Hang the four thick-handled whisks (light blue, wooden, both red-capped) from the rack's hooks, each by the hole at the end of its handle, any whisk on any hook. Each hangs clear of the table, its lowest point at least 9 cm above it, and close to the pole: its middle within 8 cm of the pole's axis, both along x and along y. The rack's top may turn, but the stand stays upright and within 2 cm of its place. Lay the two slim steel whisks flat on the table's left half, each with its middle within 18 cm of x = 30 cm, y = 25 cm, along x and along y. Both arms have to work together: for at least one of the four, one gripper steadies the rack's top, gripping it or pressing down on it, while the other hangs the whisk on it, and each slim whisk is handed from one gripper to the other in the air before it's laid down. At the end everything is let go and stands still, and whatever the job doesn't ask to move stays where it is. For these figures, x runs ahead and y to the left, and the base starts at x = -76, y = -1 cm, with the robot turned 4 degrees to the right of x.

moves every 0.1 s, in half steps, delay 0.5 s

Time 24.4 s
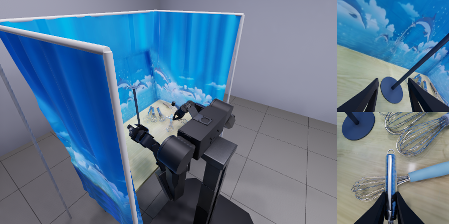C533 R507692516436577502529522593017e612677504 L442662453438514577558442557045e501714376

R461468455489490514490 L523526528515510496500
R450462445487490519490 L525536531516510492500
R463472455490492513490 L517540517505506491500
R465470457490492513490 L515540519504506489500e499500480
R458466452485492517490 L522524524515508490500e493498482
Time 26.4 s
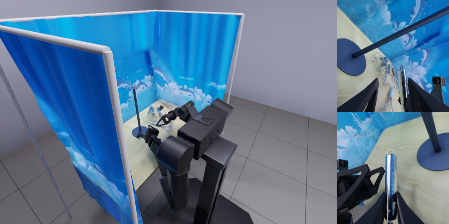C533 R477680480417543464499563578017e584697495 L463677472464500593538409515045e503715365

R500494500 L515476506502508499500
R500496500 L510482502502506499500
L506486501
L504488502
L504490502
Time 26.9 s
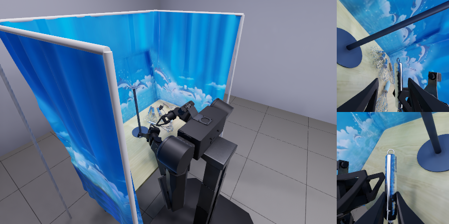C533 R476679480417543464498562578017e584697495 L467676473470503595533407513045e500715366

L504490502
L503492500
L501494502
L500498500
hold
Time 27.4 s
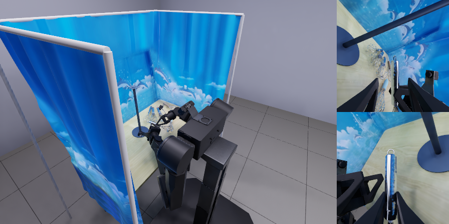C533 R476679480417542464498562578017e584697495 L468674473472503596532406513045e498714367

hold
hold
L499502506
L499504511
L496506524
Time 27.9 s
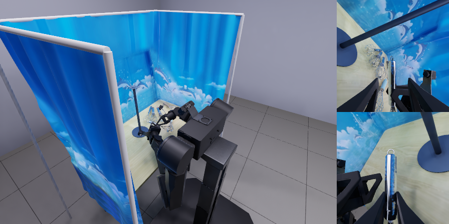C533 R476679480417542464498562578017e584697495 L468673474472502596533406512045e497714367

L494504533
L493510539e470494527
L496508537e471494524
L496510529
L492516519
L495512519
L495508519e476494512
L496506521e473492512
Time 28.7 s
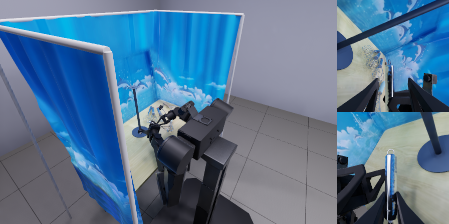C533 R476679480417542464498562578017e584697495 L468672479473500596533406510045e494714371

L499506514
L495514509
L496512511
L496510508
L498506507e487496503
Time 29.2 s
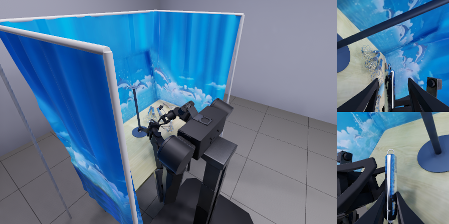C533 R476679480417542464498562578017e584697495 L467672484473500596533406509045e490713374

L499504506e488496502
L498506504
L496508501
L497508503
L497508503
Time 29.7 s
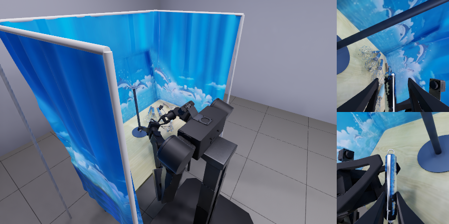C533 R476679480417542464498562578017e584697495 L467673485473501596533406510045e488712375

L498506501
hold
hold
hold
L500500500499500498460
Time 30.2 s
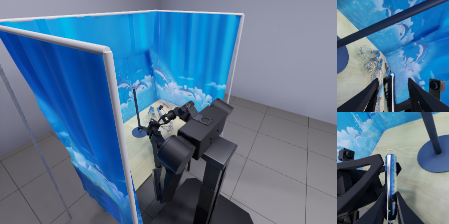C533 R476679480417542464498562578017e584697495 L467673485473501596533406511045e487712375

L500500500499500498460
L500496500502500499469
L500494500503500500484
L500496500503500500485
L502496499500500500485
hold
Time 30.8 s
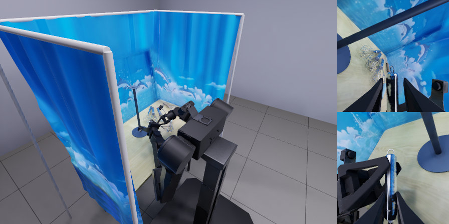C533 R476678480417542464498562578016e584697495 L466674485472503596532406512016e487712375

hold
hold
hold
R500500500500500500515
R500500500500500500515
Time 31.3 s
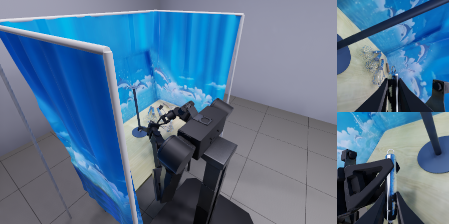C533 R476678480417542464498562578016e584697495 L466674485472502596533406511016e487712375

R500500500500500500514
hold
hold
hold
hold
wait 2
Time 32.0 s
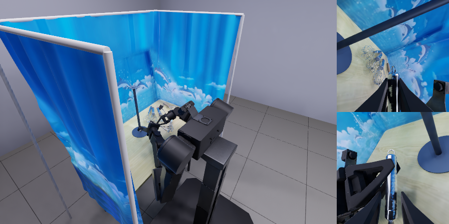C533 R476678480417542464498562578030e584697496 L466675485472503596532406512016e487712375

R508496504
R515492506
R521490516500502497500 L498502488497496500490
R528484531502506496500 L497506477493494498490
R521488548502514493500 L496506451487488497490e495500475
R511494555502520490500 L496510429483484498490e495502465
R505498537502512493500 L501504448490492500490
R494496541503514495500 L504502448490492498490
R486504553504522489500 L498512434483486498490
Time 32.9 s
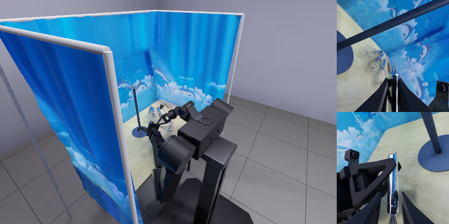C533 R479677482417543464500563578030e585696496 L465675484470506595531406515016e487712374

R482508554503520487500 L500506428484486500490
R478512549501518486500 L502510426482484497490
R479520553500522484500 L499508426482484497490
R478516549499520486500 L501504432485488497490
R475518554500522484500 L485506435483486498490
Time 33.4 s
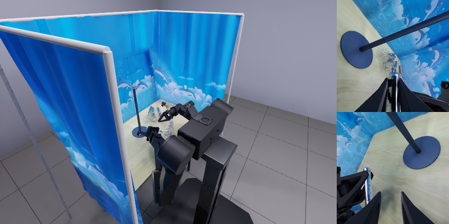C533 R479677493416550478517562576030e585693500 L463679470459520589527410533016e485712370

R470520561502524483500e460472533 L476506439479486496490e460486504
R472518548500518487500e467472529 L472496456486490501490e462486510
R472520551501518486500 L465496479487494497490
R468528559500522484500 L445512477479490494490
R466524559500522484500 L448526496478492489490
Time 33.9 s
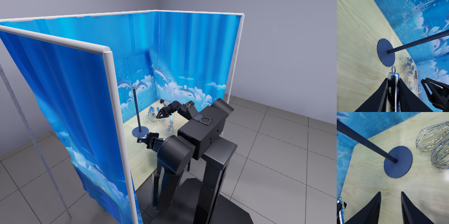C533 R476680505420560493537559572030e579690504 L462684454449537578518416552016e483711367

R466524553499520486500 L428522497479488494490
R464526550500518487500 L422520499480490491490e467486514
R463528556500520487500 L408516495478486495490e474488516
R474522537498514488500 L434518495485488494490
R475520536498514488500 L435516496485490494490
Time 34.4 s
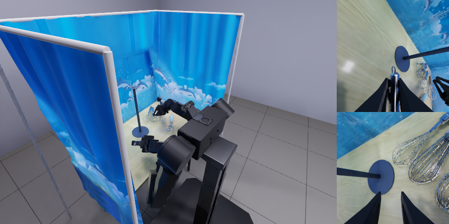C533 R469685521429570510559552562030e569684510 L452685444444552565510426567016e476709369

R473520546501518489500 L431514497482492491490e544512544
R465524552500520487500 L407512493479486494490e593524582
R475520536500514490500 L449522498493484482490
R483518532500516490500 L454534494487490485490
R486518537500520487500 L433530488480490488490
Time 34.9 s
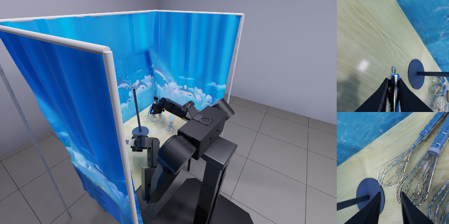C533 R462690533438576519572546553030e559680513 L439690445448565555502437577016e473707375

R484512521501512492500 L452522492490488488490
R488504504 L486506509504496492490
R499506498 L497506497
R499506498 L498506494
R500508497 L496506493
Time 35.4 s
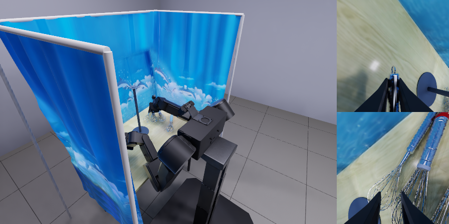C533 R458694543449581528583539540030e551677514 L420692442446575538495452588016e484709388

R499506498 L496506493
R497502497 L498504494
L499504496
L502504496
L502504496
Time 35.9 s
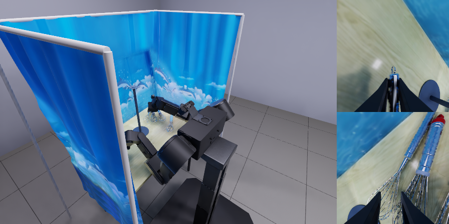C533 R456694544450581529584538539030e548675514 L419692444447576539492450586016e488707395

L500504497
hold
hold
hold
hold
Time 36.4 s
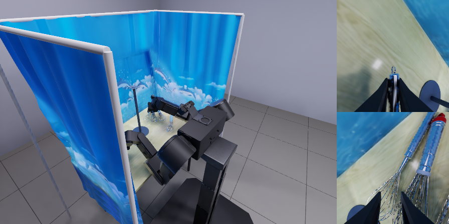C533 R456694544450582529584538539030e548675514 L419692444447576538492451587016e488708394

R499502506499502498500 L495504491500498500490
R499502508500506497500 L489508480502496499490
R498504520501514494500 L480520457503492497490
R493500526501516492500 L472526440504488499490e478512438
R492496522501510494500 L479518452502490499490e474508443
R496500524501514494500 L478512454500492503490
R498506530501520492500 L480514462507494502490
R493504529501520489500 L477524446504490499490
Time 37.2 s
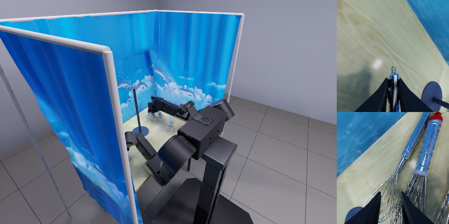C533 R457696545454583531587535534030e546675514 L417695441448576539490450586016e487708391

R493502539503524487500 L471532433502488499490e491506438
R494506546501528486500 L473530445506490498490e491504438
R494512546500532484500 L482528456498492501490
R497512547499532483500 L494528477
R499512540499528486500 L502522496
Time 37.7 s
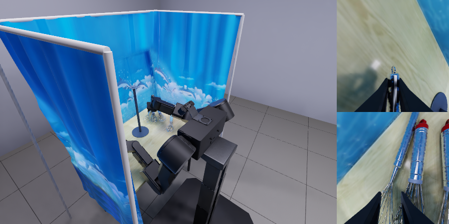C533 R456697551465585538593529521030e538670513 L410702428446576536482447583016e485710380

R503510539498526488500 L502516499e499500483
R504510527496520493500 L504508505e490498482
R505508519495514494500 L501504502
R504504507496508498500 L504502507500502500514
R503500503 L505504509502502499514
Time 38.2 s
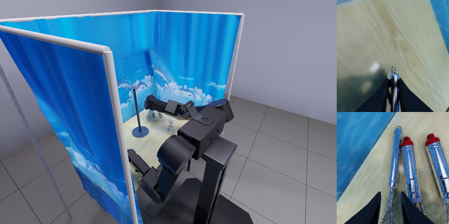C533 R453699561486587547599516499030e525662511 L406707419443574535478445581016e484712370

L506504508502502499512
L505504506
L504502505
L504500505
R498496501 L501500504
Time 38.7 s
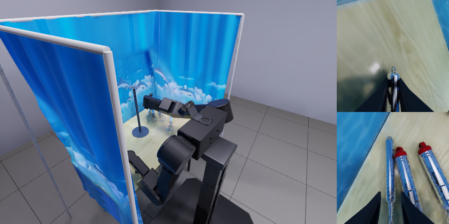C533 R454700565496587548599511490030e518656509 L406708419443574536477444580026e484712368

R498496501 L501500504
hold
L504494499
L510488497
L515474490
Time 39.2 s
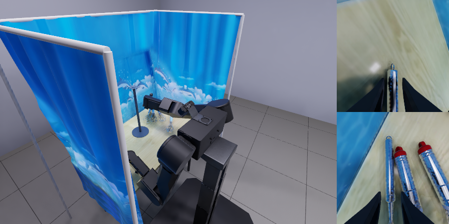C533 R454700565495588548599511489030e518656509 L406708419443574536477444580028e484712368

L517464486e476492473
L510464490e472490472
L500466484496500508500
L504470489
L503470495
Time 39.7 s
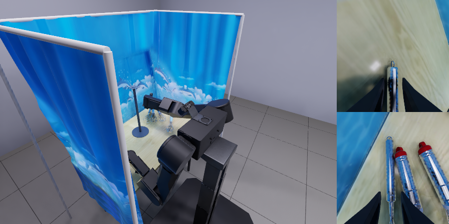C533 R454700565495588547599512489030e518656509 L408708419446576536476445580028e483711367

L499468493
L496470493e470488483
L493468495e468488483
L492464496499502506500
L493466501502500506500
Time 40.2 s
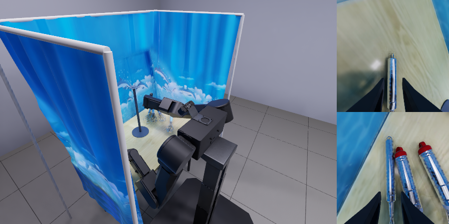C533 R454700565495588547599512489030e518656509 L411704417446576536476445580028e480710364

L490472500504498507500
L492478499502498506500
L492480499
L492480499
L490480500
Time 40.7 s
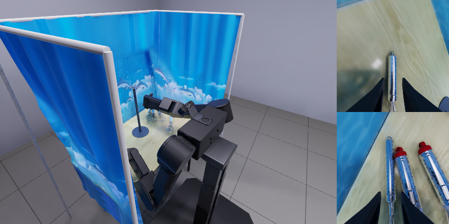C533 R454700565495588547599512489030e518656509 L413701416447577535476446581028e477709361

L492484499
L496492498
L499496498
hold
hold
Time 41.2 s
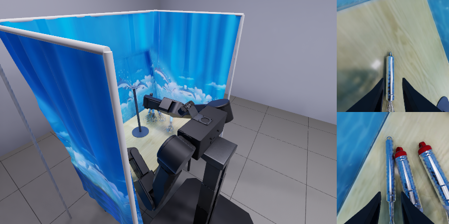C533 R454700565495588547599512489030e518656509 L412699416445576536476445580028e476709362

hold
R498504501
R500506503500498500500
R497512503
R495514504
R498516501497498500500
R497514500
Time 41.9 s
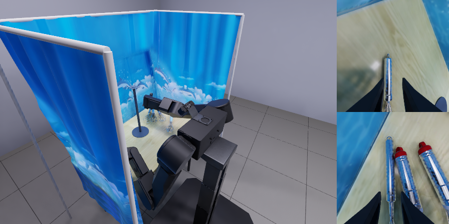C533 R454700566495588548599512488030e517656509 L411698416444575536477445580028e475709362

R497514503
R500516503499498498500
R496514498
R497512500
R496512498
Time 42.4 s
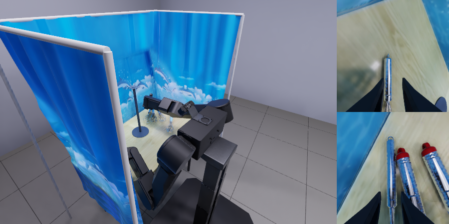C533 R453702567494588547599512490030e517656508 L411698416444575536477445580028e475709362

R497514497
R497514497
R497514497
R497516497
R496516498
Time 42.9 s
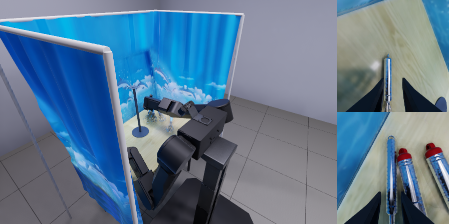C533 R453706568494588547599512491030e516656508 L411698416444575536477445580028e475709362

R497512497
R498514494
R497516497
R499512496
R499508496
